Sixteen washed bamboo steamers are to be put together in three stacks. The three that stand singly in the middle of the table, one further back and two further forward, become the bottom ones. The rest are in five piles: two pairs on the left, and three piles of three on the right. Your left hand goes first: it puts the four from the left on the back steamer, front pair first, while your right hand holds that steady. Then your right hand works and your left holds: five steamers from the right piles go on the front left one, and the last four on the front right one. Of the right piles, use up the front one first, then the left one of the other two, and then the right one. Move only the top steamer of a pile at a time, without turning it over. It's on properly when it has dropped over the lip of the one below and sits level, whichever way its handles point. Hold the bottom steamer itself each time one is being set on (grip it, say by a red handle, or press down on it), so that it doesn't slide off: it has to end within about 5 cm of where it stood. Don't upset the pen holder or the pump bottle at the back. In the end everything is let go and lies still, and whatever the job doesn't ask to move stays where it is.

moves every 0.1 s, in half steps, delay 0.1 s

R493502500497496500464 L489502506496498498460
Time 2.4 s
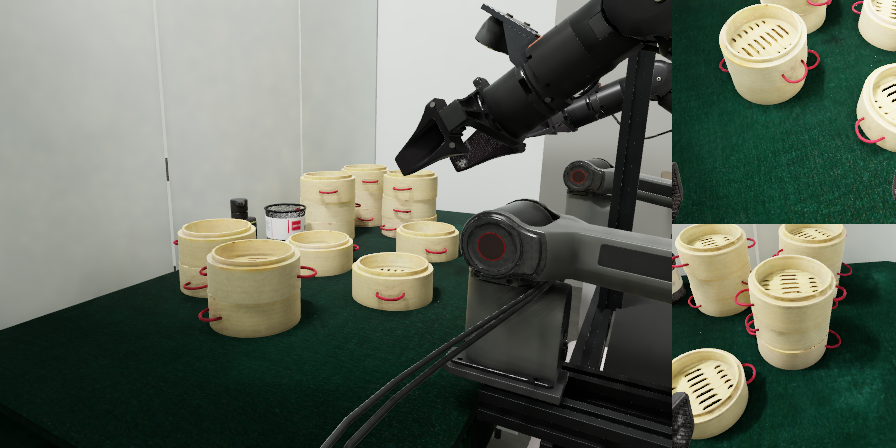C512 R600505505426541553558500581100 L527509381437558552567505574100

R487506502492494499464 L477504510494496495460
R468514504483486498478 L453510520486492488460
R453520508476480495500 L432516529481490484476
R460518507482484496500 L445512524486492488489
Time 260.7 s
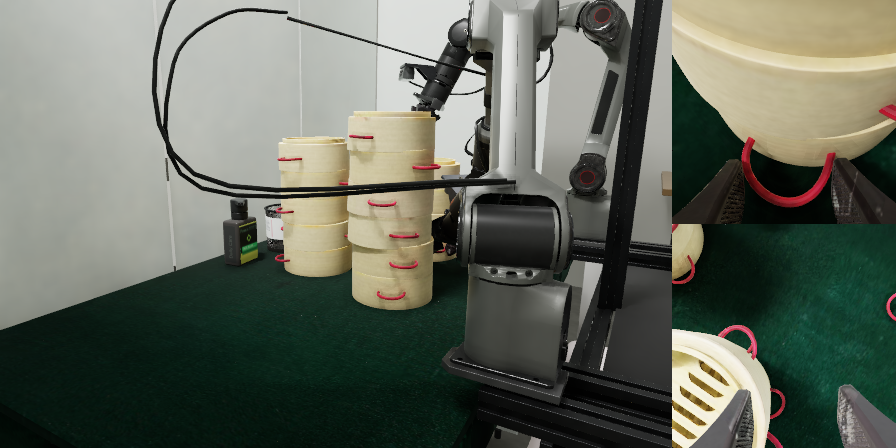C512 R544510525455589500502501600041 L552562482477569569596502529041

R492534583499530496500
R490536590500532497500
R492524566502524499500
R492524566502524499500
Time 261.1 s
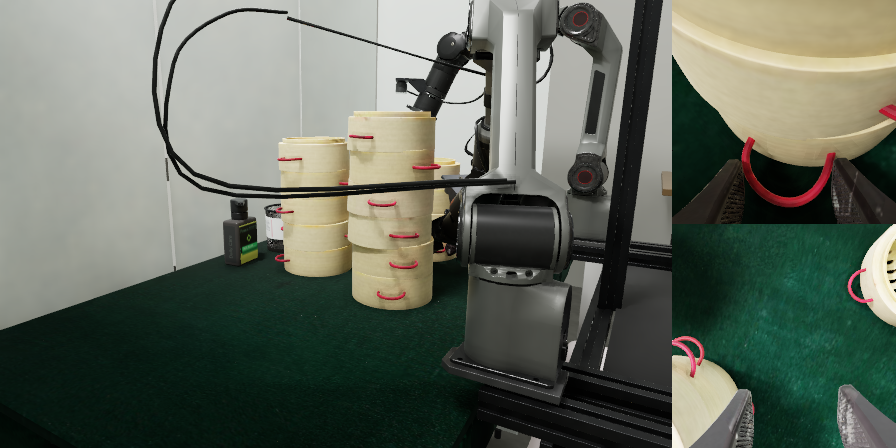C512 R543516537459591506517501598041 L552562482477569569596502529041

R492526573502524499500
R490534587502528499500
R495526566500522500500
R495526566501522502500
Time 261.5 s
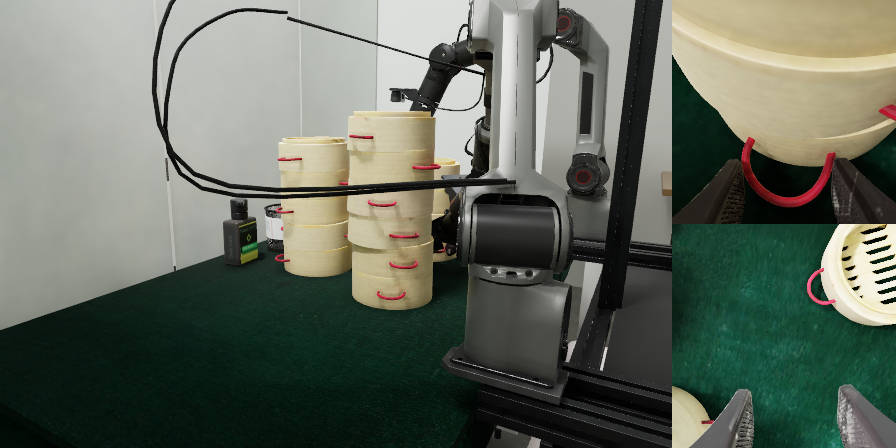C512 R542522549461592512531501595041 L552562482477569569596502529041

R494528572502524503500
R492532586502528503500
R495524566502522503500
R494526569502522503500
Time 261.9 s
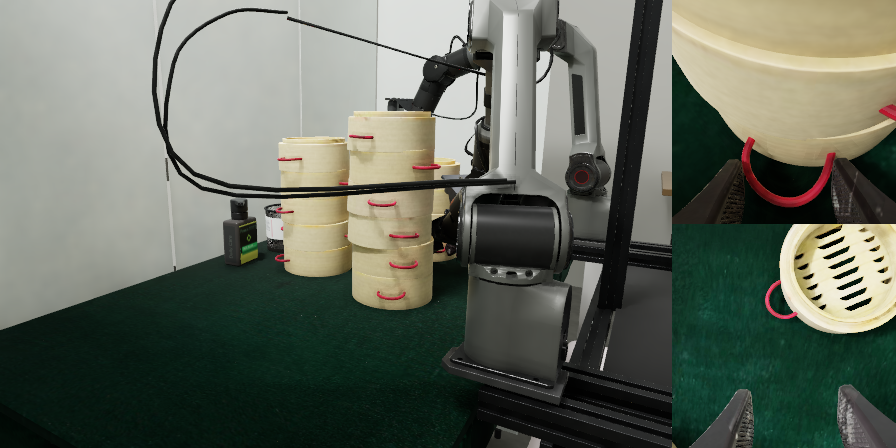C512 R541526558462591516541501591041 L552562482477569569596502529041

R494528575505522504500
R492532586505526504500
R498524567502520503500
R498522561502518503500
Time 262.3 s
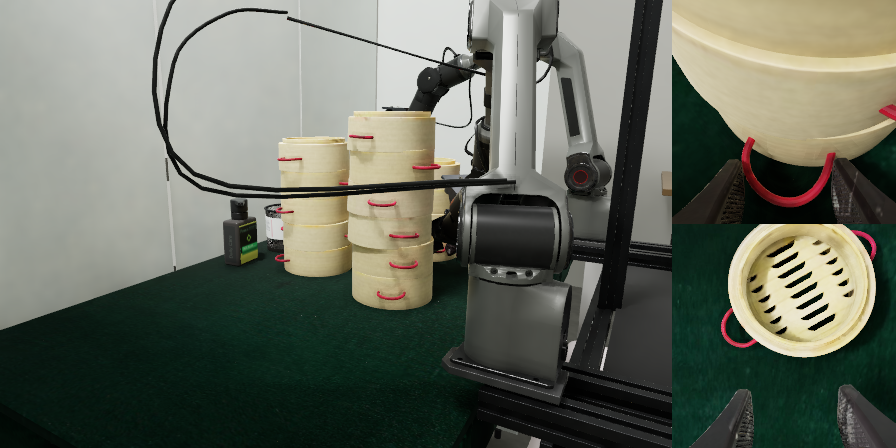C512 R540532569463590522553501585041 L552562482477569569596502529041

R498520557504516505500
R495518556504516505500
R498518551504516505500
R498514544502514503500
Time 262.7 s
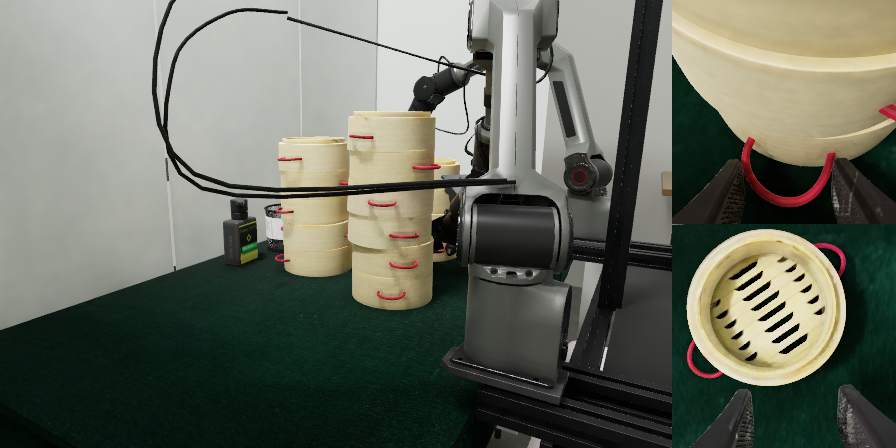C512 R539535576463589525558501582041 L552562482477569569596502529041

R499510536502510503500
R501506532504508502500
R502506529504508502500
R502506529504508502500
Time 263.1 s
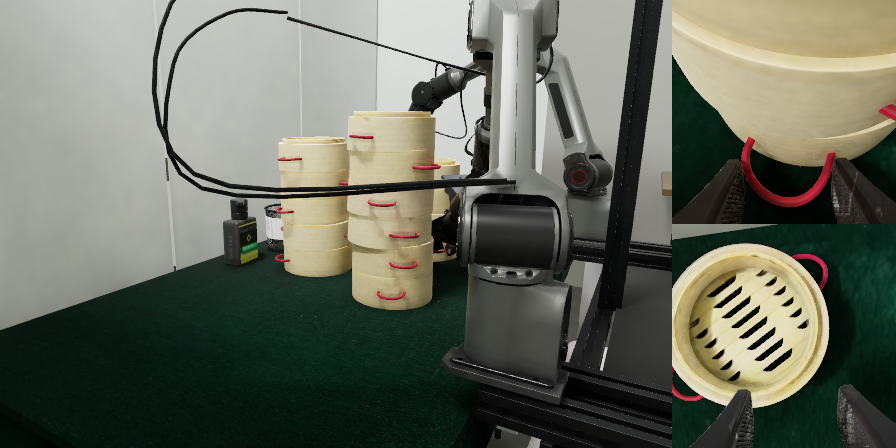C512 R539537580463589528562501579041 L552562482477569569596502529041

R502506529502508503500
R502506529502508503500
R502504523501506502500
R500502517
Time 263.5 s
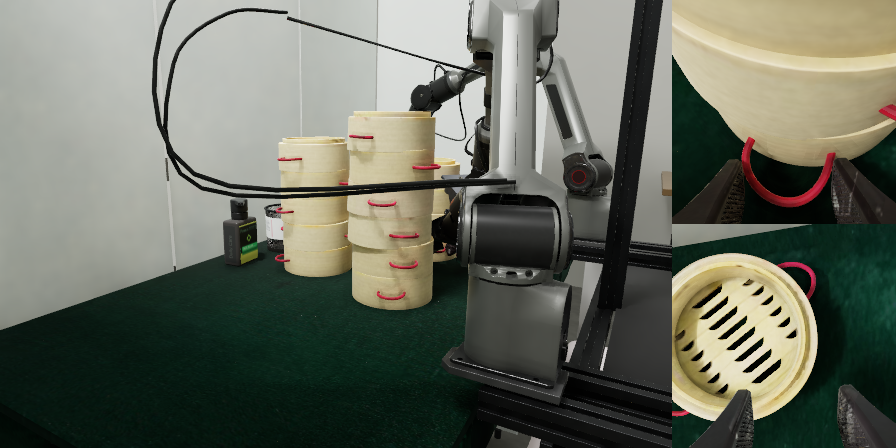C512 R539538583463588530564501577041 L552562482477569569596502529041

R502500513
R503498510
R504500509
R504500509
R504500509
R504500509
R504500509
R503500508
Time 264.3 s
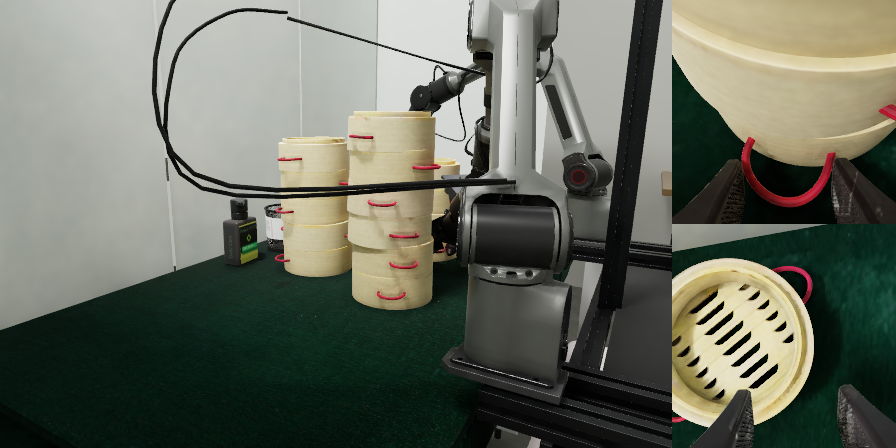C512 R538538584463588530564501577041 L552561482477569569596502529041

R502500506
hold
hold
hold
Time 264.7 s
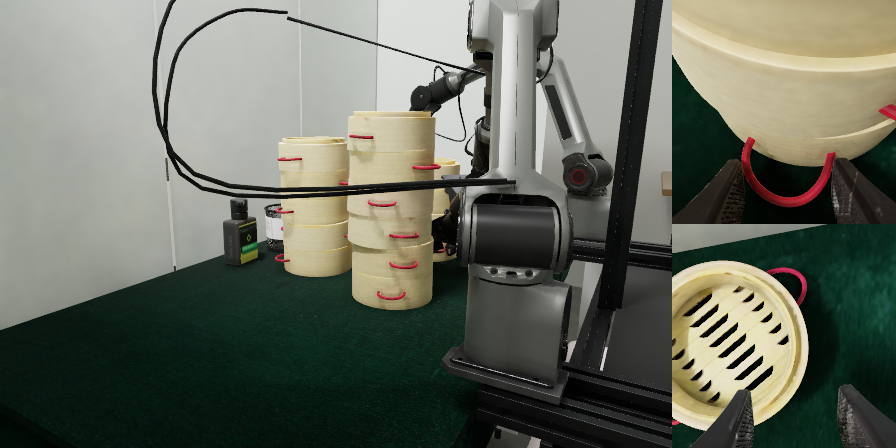C512 R539538585463588530565501576041 L552561482477569569596502529041

hold
R496508505
R492518509
R481542522
R474560532
R481546524
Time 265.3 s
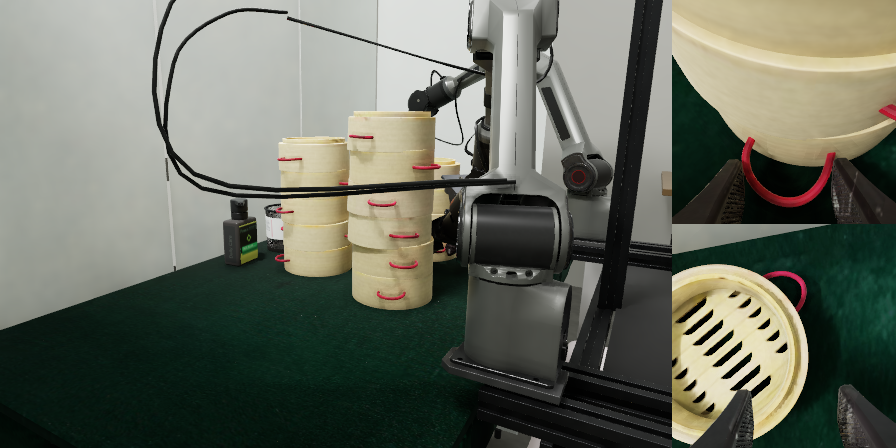C512 R537542587464588530565501576041 L552561482477569569596502529041

R480550523
R475554526
R472554526
R477550520
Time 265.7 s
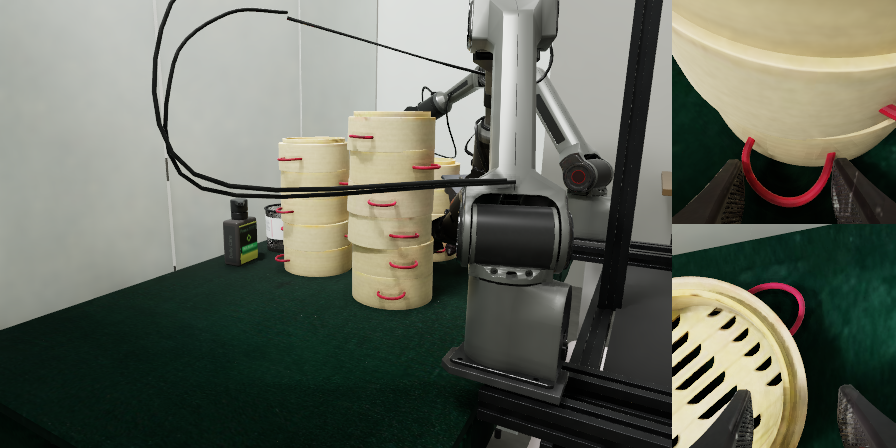C512 R534552591464588530566501576041 L552561482477569569596502529041

R484532512
R487518510
R491506504
R494500502
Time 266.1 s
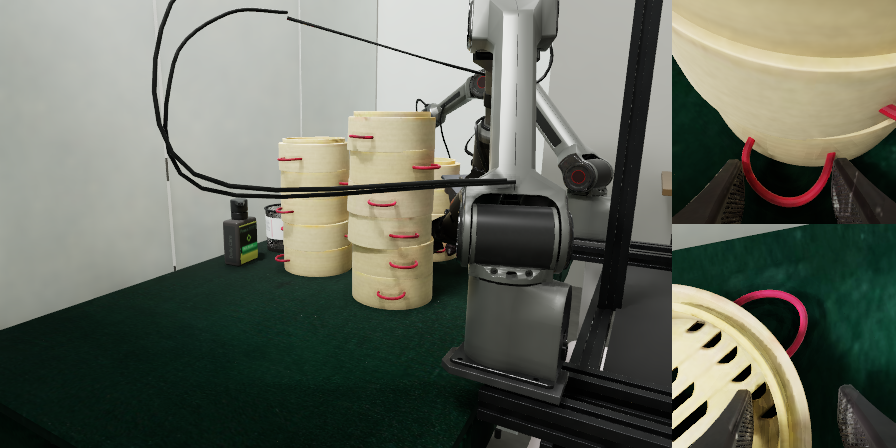C512 R532559593465588530565500576041 L552561482477569569596502529041

R494498499501498502460
R494496499501498502460
R494496499501498502474
R496498498501500502486
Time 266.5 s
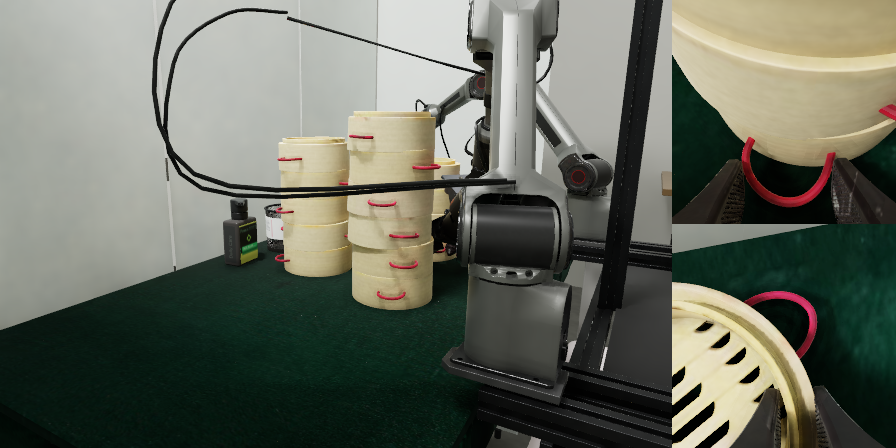C512 R532559594464588531565500576015 L552561482477569569596502529041

R496498498501500502486
R496498498500500503486
R498492497
R501488494
R502472493
R504456492
R502432489
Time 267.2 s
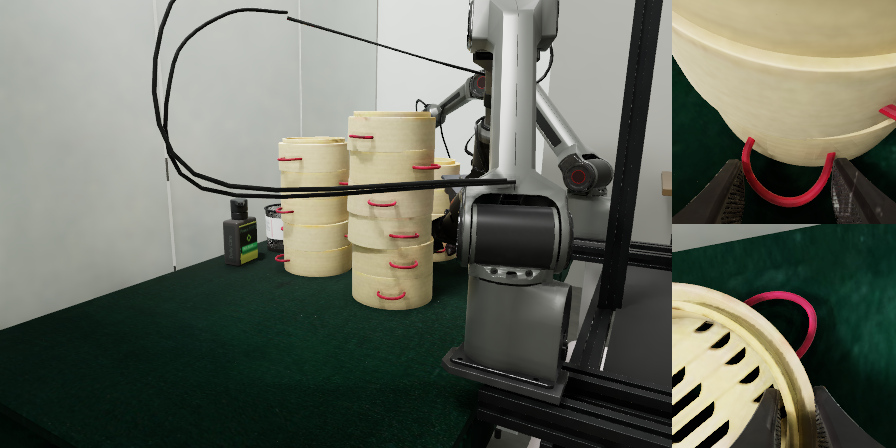C512 R532558593464588531565500576015 L552561482477569569596502529041

R500416487
R504400469500502503490
R508390451
R516388428501504502490
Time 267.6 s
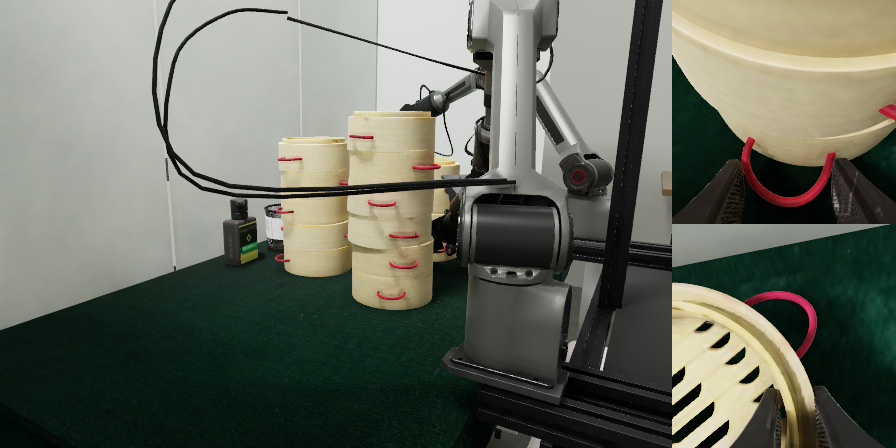C512 R533547592464588530566501575015 L552561482477569569596502529041

R522392409500504500490
R528396397
R529398396
R532398396500502500490
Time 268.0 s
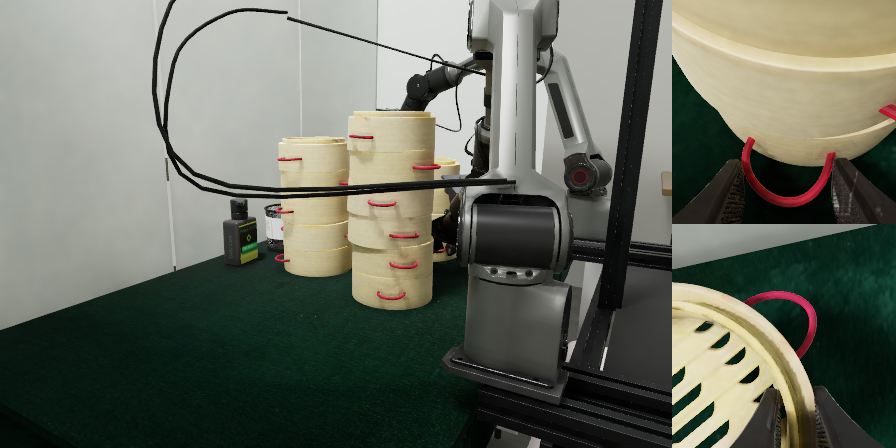C512 R537527577465588532568500574015 L552561482477569569596502529041

R534400395
R538406394500504500490
R542412389
R540432397497502500490
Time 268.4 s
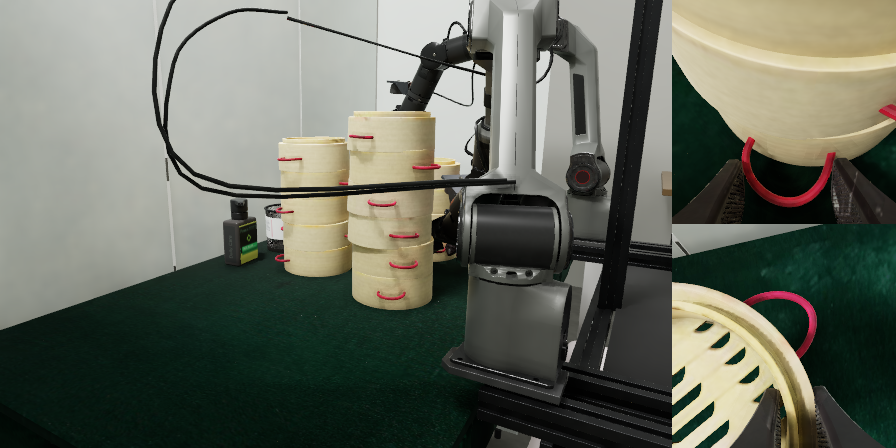C512 R542511561465587534569500573015 L552561482477569569596502529041

R536448405496500501490
R536460411
R524474439
R525480436498494501490
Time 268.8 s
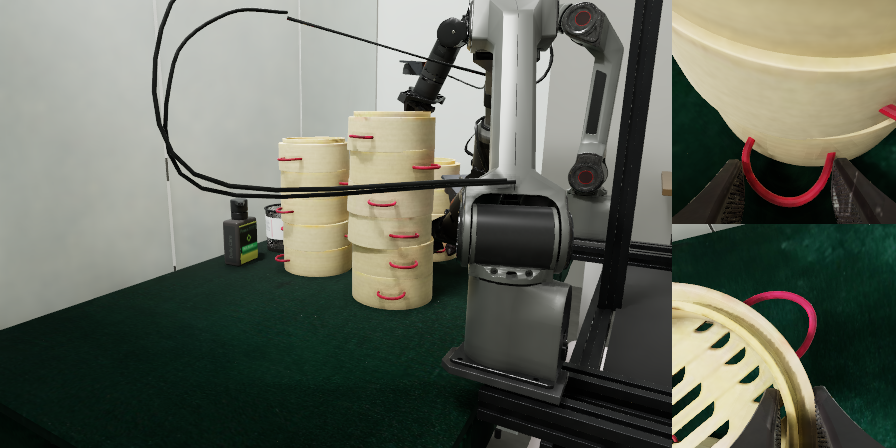C512 R547504549465588532569501572015 L552561482477569569596502529041

R526482428498488501490
R530480413500484500490
R522484436499490498490
R524488435502486499490
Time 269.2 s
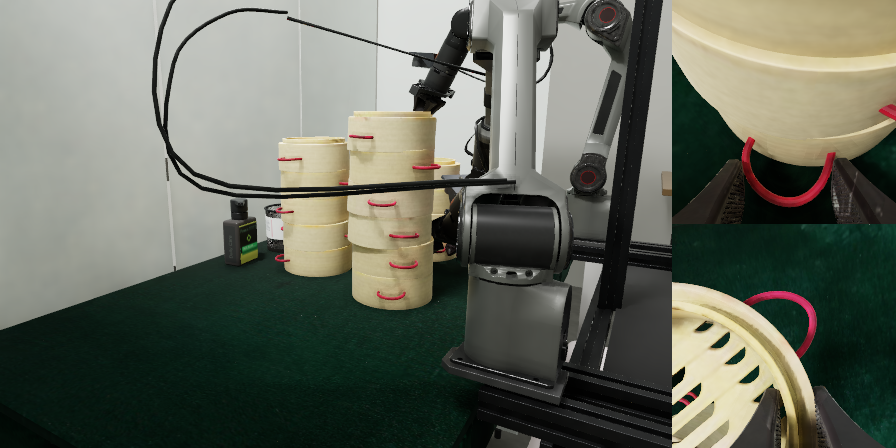C512 R551500537462588530564502577015 L552561482477569569596502529041

R526490428503480498490
R528490421506476498490
R529492416509468498490
R530494420510466497490
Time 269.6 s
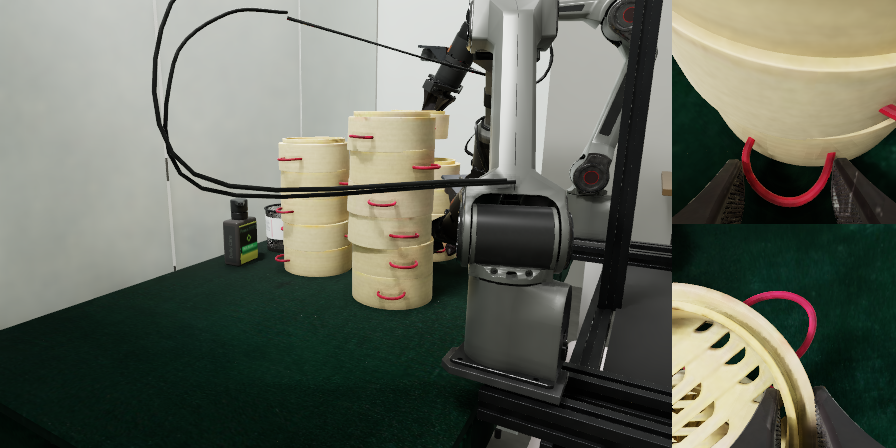C512 R553499527460587528556500583015 L552561482477569569596502529041

R525498436510470497490
R522498446510472497490
R521500454512474499490
R520502457512474499490
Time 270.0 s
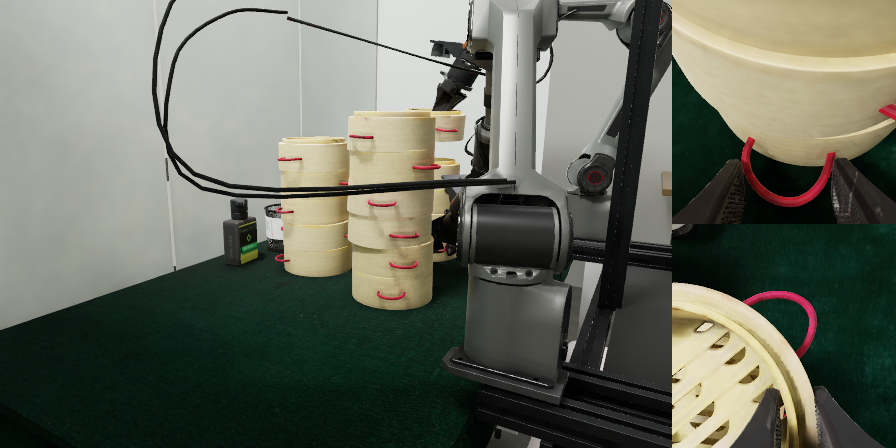C512 R557498516455586526541494591015 L552561482477569569596502529041

R518502467509480498490
R512506476507484500490
R510508480507486500490
R510510483506488501490
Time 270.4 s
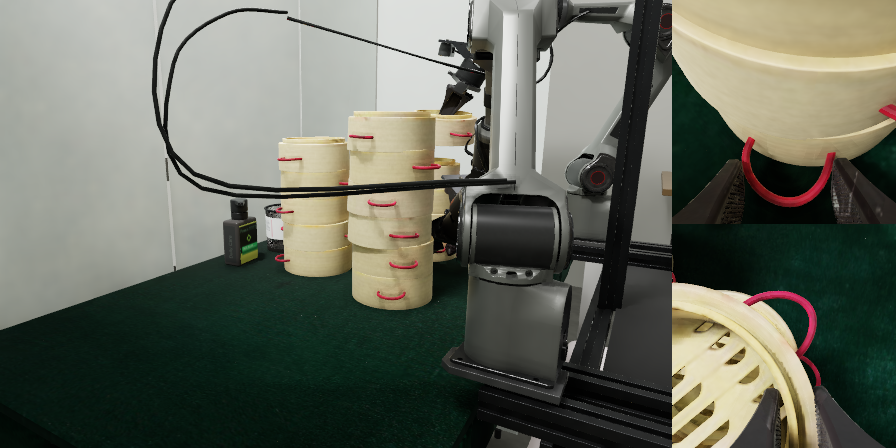C512 R559499512454585525533490594015 L552561482477569569596502529041

R507508482506488501490
R503504488504490502490
R501506492504492502490
R501510494502494503490
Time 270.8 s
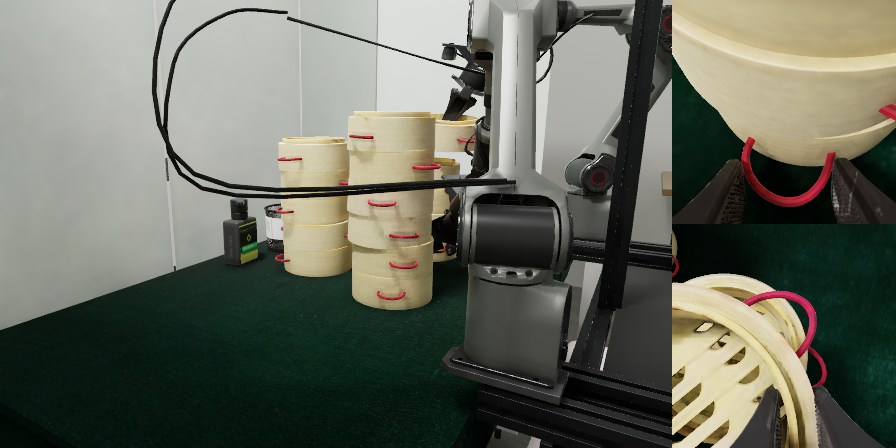C512 R560501511454585525529489595015 L552561482477569569596502529041

R501508494
R501504494
R499498496
R499496496
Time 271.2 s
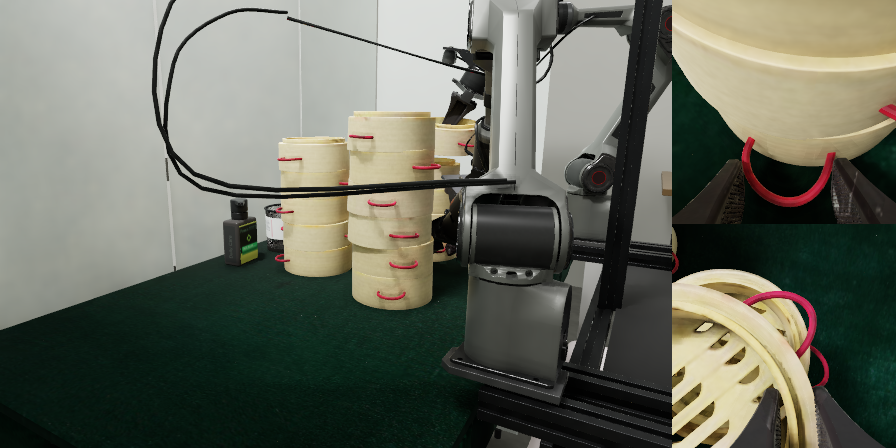C512 R560502510454585524529488595015 L552561482477569569596502529041

R499496496
R499498496
R499496496
R500498497
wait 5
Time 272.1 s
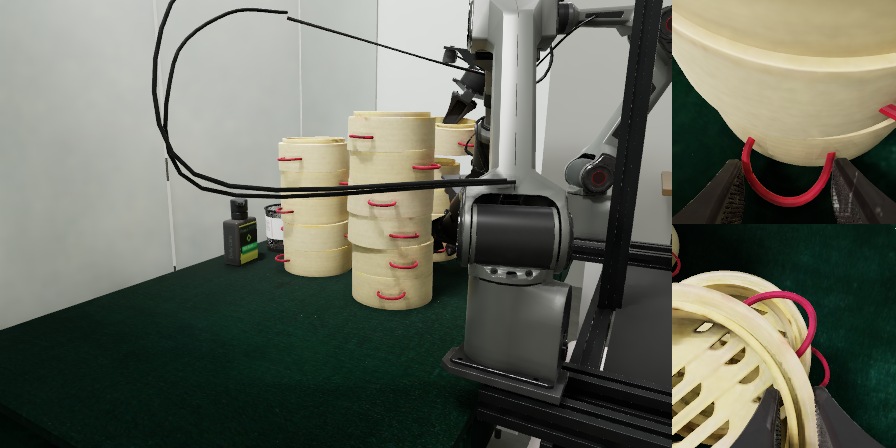C512 R560502510453585524528488595015 L552561482477569569596502529041

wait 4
R497502502
R492504506501500502490
R485510516501500504490
R478516524502500506490
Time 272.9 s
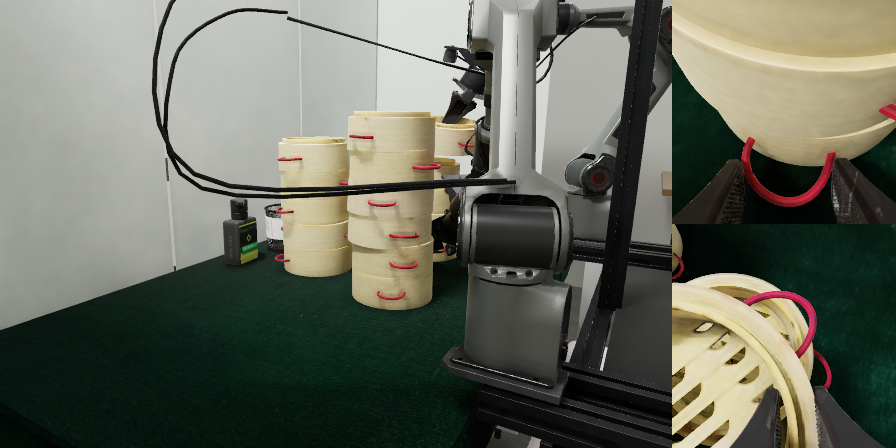C512 R559502510451584524527488596015 L552561482477569569596502529041

R475522526502502506490
R474526522499502506490
R478526517
R481524512
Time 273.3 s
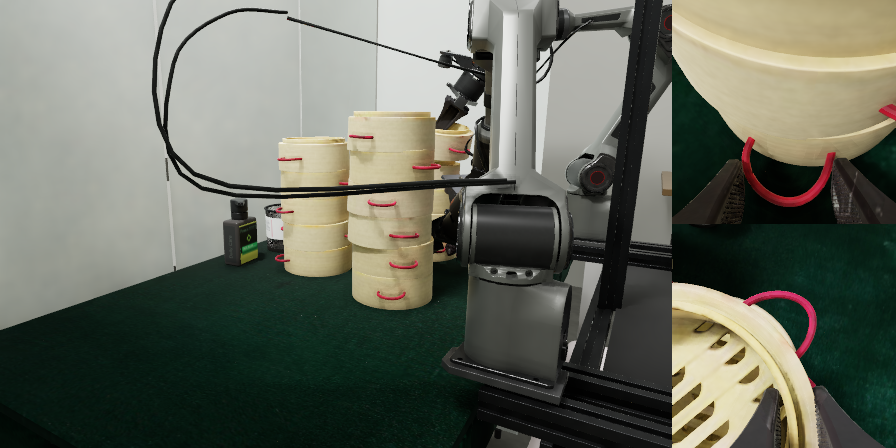C512 R556504514448581526527487595015 L552561482477569569596502529041

R483520508
R482518506
R484514509
R487512512
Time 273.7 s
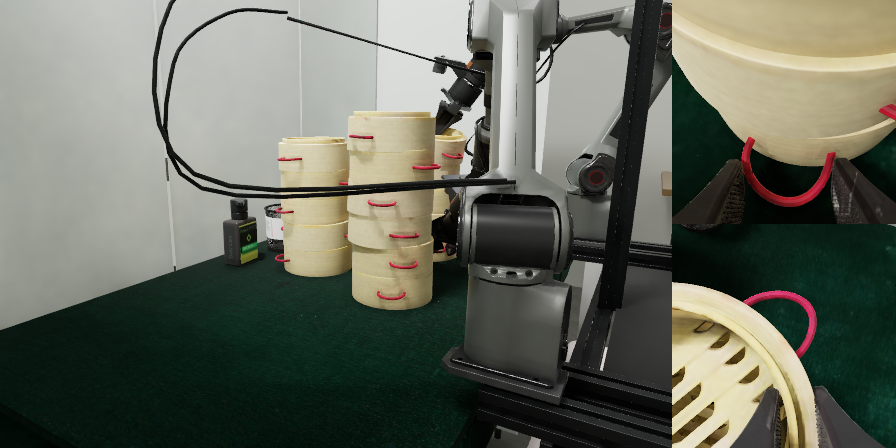C512 R554507515447581526527487595015 L552561482477569569596502529041

R491512514494502495490
R492514516494502492490
R495516516491502492490
R496520515490502490490
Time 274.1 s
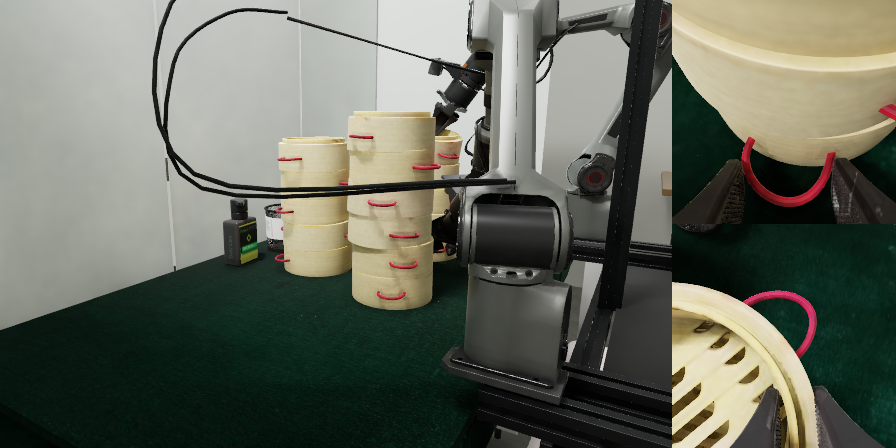C512 R552507517448582524527489596015 L552561482477569569596502529041

R499522516486502488490
R501524514486502488490
R501524512486502488490
R502524509486502488490
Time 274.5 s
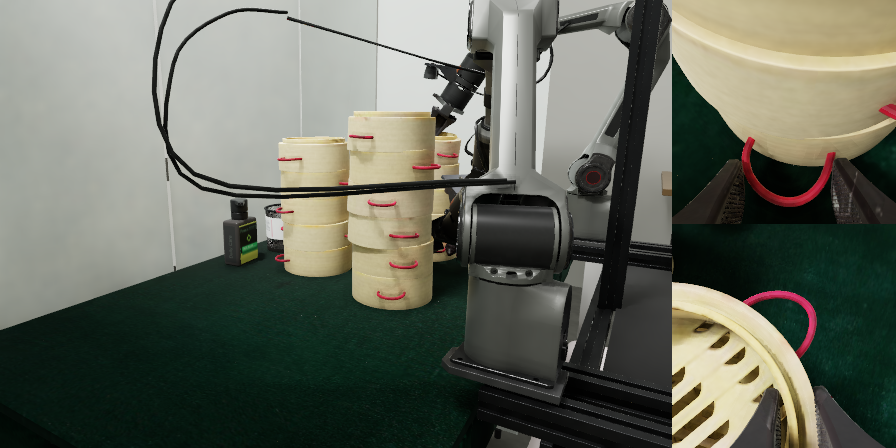C512 R552510518451585518527495596015 L552561482477569569596502529041

R503522500488500487490
R504520495489500488490
R505518494491500492490
R506518491491500492490
